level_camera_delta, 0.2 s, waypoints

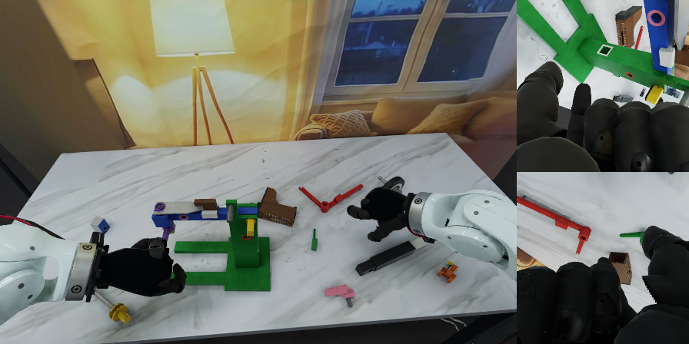R 248 554 389, -29 96 -2, 40 10 -91, 41, tips 6 -118 208, 22 -159 205, -1 -111 118, 8 -116 107, 22 -114 97. L -186 511 258, 1 93 37, 99 -7 16, 22, tips -11 140 197, -2 159 188, -10 125 107, -2 127 93, 8 125 80. Camera 704, -1 70 72, 100 2 0

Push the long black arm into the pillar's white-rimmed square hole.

R531518503497502501502t501499500i500501500 L500500500500500500503t501501500i500499500
